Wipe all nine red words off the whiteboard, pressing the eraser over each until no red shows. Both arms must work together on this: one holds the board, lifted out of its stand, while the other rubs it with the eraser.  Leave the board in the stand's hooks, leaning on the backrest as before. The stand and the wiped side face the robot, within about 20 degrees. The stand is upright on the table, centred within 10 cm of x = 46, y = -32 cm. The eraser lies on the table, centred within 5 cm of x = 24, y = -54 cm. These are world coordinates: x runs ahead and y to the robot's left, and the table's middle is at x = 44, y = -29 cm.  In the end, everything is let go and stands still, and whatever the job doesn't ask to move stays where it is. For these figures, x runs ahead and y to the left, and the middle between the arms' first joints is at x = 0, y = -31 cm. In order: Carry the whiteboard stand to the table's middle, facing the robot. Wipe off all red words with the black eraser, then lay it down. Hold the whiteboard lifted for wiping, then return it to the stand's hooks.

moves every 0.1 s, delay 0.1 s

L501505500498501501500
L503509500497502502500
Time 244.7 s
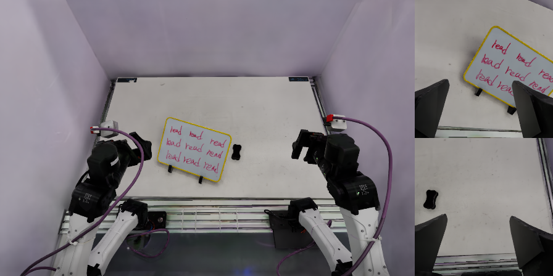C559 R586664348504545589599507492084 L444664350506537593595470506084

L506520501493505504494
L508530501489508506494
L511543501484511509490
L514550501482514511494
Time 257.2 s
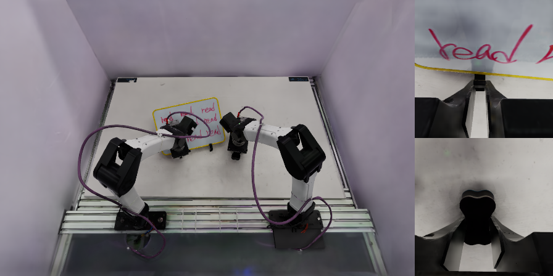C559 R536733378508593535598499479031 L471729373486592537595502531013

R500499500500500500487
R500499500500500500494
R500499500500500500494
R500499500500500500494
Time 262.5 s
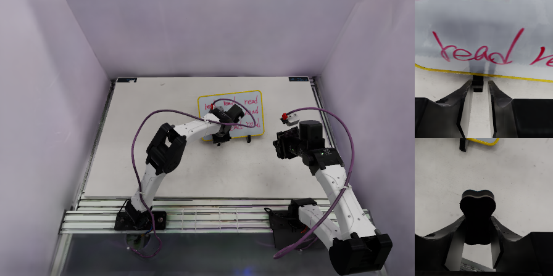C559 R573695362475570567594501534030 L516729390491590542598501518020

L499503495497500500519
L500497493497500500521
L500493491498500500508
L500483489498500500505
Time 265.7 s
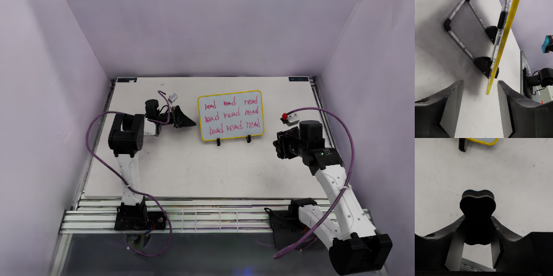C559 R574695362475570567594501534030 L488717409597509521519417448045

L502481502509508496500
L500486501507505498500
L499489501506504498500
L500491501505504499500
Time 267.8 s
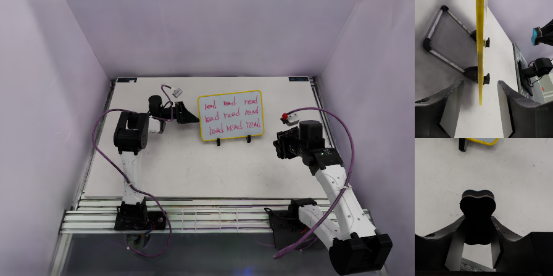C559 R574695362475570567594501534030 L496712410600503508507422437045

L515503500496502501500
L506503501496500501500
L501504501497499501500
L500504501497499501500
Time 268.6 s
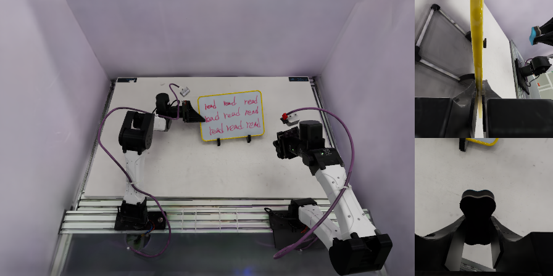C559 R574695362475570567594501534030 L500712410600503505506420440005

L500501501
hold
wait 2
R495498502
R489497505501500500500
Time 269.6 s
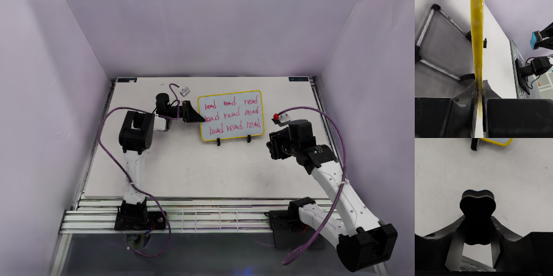C559 R565696362473572564593501537030 L500712410600503505505420440005

R439472538511507503500 L499473511501500495496
R438471539511508504500 L500462508502500495496
R437469540512509505500 L499451499503498496496
R437469539512509506500 L499442492503497497496
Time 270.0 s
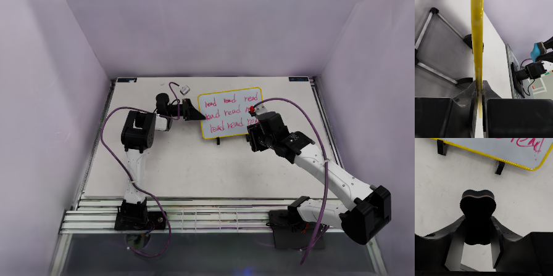C559 R546693370473571565592499538030 L501711412600500505503417444005

R436470537512508505500 L498437484503493497496
R436471535511508505500 L497431477503490497496
R442472532510507505500 L496434474502487497496
R449474529509506505500 L496442475500485498496
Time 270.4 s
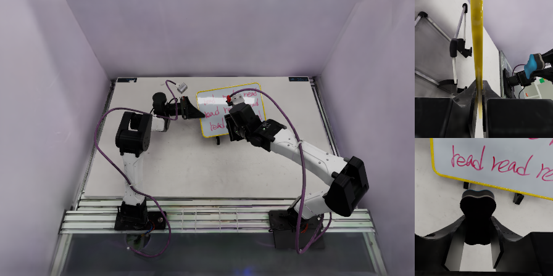C559 R525688380474566570593499536030 L500700408599499512506415447005

R463479522508506504500 L497456481500487498496
R473482517507505503500 L499465486500489498496
R485487510506504502500 L501474493501493498496
R492489506505503502500 L501480495501496499496
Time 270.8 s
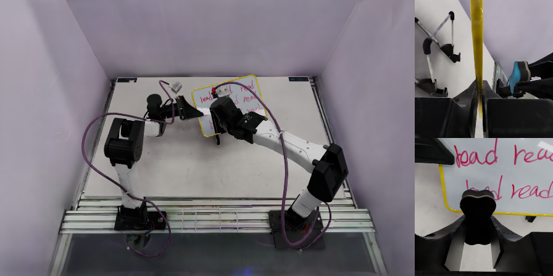C559 R514684386475562574594499533030 L498691403597499524512414451005

R497490504504502502500 L501480496503498499496
R497490504504502502500 L501479495505499499496
R496490503504502502500 L501478494506500499496
R496490503504502502500 L501477493506501498496
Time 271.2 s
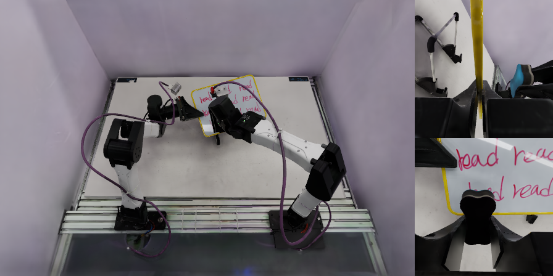C559 R513684387476562575595499532030 L498692403596501528514412454005

R496491503503501502500 L501478493506501498496
R496492503503500502500 L501482495505501499496
R498495502 L501490497504501499496
R499498501 L501497499
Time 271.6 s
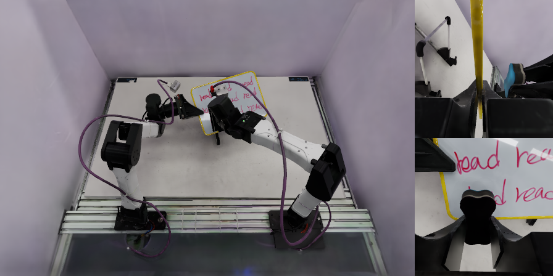C559 R512682387476559577595499531030 L498686402596499527513414451005

L500502500
L500503500
L500504500
L500505500
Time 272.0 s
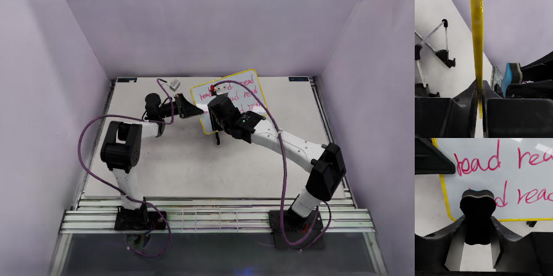C559 R512682388476559577595500530030 L499685402596497527512415449005

L500505501
L500505501
L500505501
L500505501
L500505501
L500504501
L500504500
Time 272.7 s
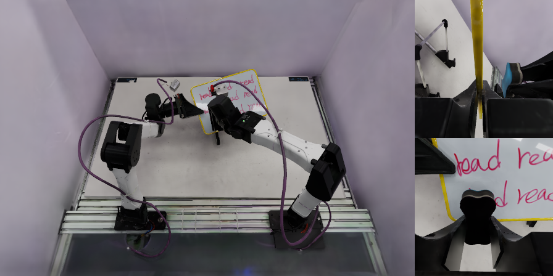C559 R512682388476559577595500530030 L499685402596497527512415449005

hold
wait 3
R497508506499499499500
R494516514499497499500
R491525520498497498500
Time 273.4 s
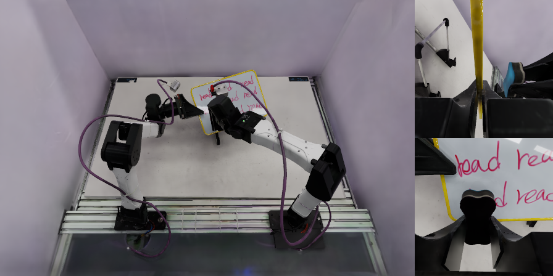C559 R512682388475559577595500531030 L499686402596498527512415449005

R489533525498497498500
R503531527498498498500
R517522527
R537512527
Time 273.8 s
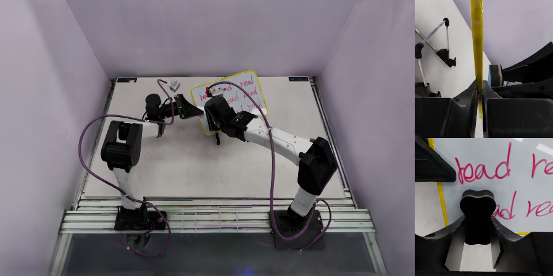C559 R510690393475561575594498533030 L499686402596498527512415449005

R550507527
R558501526501497501500
R564499526 L500496499
R563499525501497500500 L500496499
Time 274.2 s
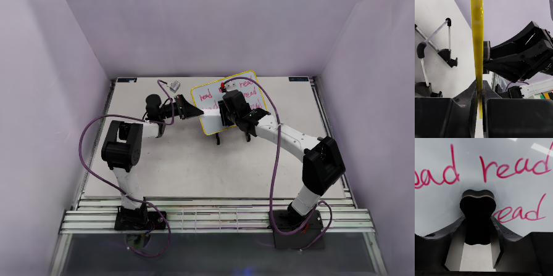C559 R525692401475561575595500531030 L499687402596498528513414450005

R559501523501496500500 L500496499
R558502522501495500500 L500496499
R558502522501495499500 L500496499
R547497526501495499500 L500496499
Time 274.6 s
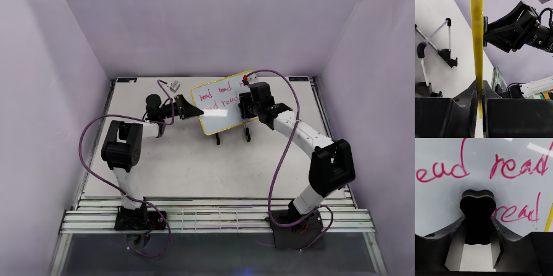C559 R545692409475561575595501530030 L499687402596498528513414450005

R534492530501495499500 L500496499
R506483535501495499500 L500496499
R485478539500495500500 L500496500
R463486520498495500500 L500496501
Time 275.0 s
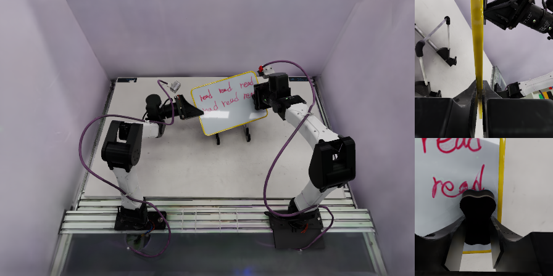C559 R556686421476558578595499530030 L499687402596498527512414451005

R450496498497496500500 L500496501
R441506479495497499500 L500497501
R439508474495500500500 L500497502
R442506476496503501500 L500496502
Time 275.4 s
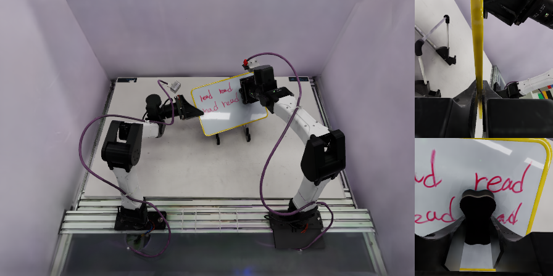C559 R540683420471558576593498537030 L499687401596498526512414451005

R446505479497505501500 L500496502
R448504482497506501500 L500497503
R449504483497507500500 L500497503
R450502487497507500500 L500498502
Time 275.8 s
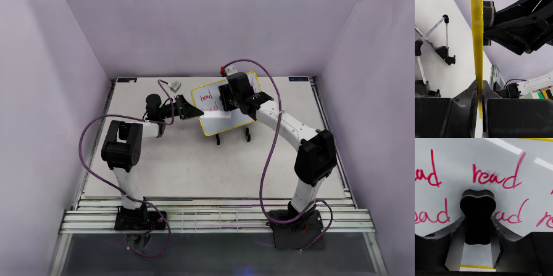C559 R520684412469559575592498539030 L499687401597498526512414450005

R453501490498507500500 L500498502
R465492511498507500500 L499498501
R477485529497507499500 L500498501
R506486540497507499500
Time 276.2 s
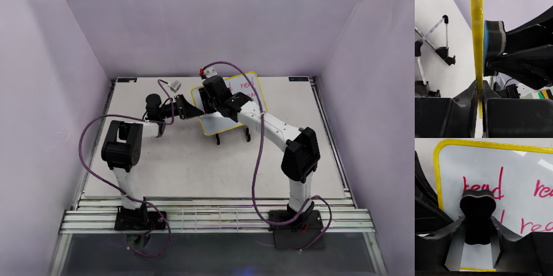C559 R502680409468558575592499539030 L499687401597498526512414450005

R531494537496506498500
R559509528494505496500
R567510526495502496500
R567508523497499497500
